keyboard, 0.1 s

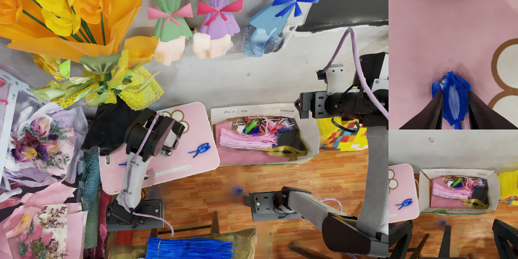R 339 537 244, -3 89 45, 100 0 8, 90. L -182 1004 225, -40 90 19, 37 -3 93, 27. Camera 1029, -1 96 29, 100 1 0

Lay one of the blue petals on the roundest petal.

L> x5
